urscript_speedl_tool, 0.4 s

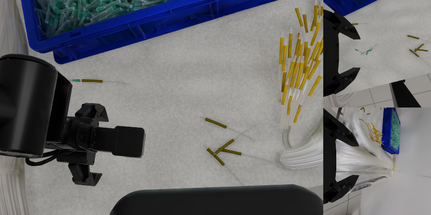R 437 699 103, -26 59 77, 94 -2 34, 103. L -268 821 72, -2 100 -1, -10 -1 -100, 103. Camera 866, -17 97 18, 99 17 0

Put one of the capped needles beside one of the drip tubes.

speedl(in_tool([0.000, 0.000, 0.000, 0.00, 0.00, 0.00]), a=5) # right
rq_move(0) # right
speedl(in_tool([0.001, 0.000, 0.000, -0.01, 0.01, -0.96]), a=5) # left
rq_move(0) # left
